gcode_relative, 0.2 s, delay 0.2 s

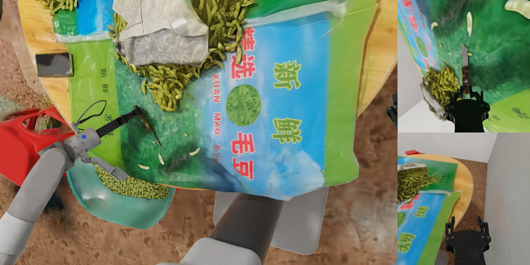R 467 -339 151, 79 20 -57, 27 -96 3, 70. L 349 345 33, 43 -47 -77, -31 73 -61, 19. Camera 524 -177 850, -23 35 -91, 5 -93 -37

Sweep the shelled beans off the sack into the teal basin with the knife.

T2 G91 G1 X-10.4 Y16.7 Z0.0 A0.2 B-0.3 C0.4 S0.0
